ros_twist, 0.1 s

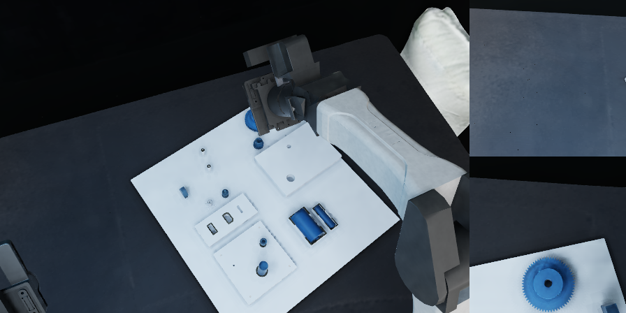R 517 -226 81, 60 3 -80, 4 -100 0, 54. L 330 251 208, 73 0 -69, 1 -100 2, 74. Camera 148 7 755, 42 -18 -89, -37 -93 1

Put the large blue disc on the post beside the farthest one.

right_twist: {linear: {x: 0.081, y: 0.004, z: -0.068}, angular: {x: 0.00, y: 0.00, z: 0.00}}
right_gripper: {position: 0.054}
left_twist: {linear: {x: 0.000, y: 0.000, z: 0.000}, angular: {x: 0.00, y: 0.00, z: 0.00}}
left_gripper: {position: 0.074}
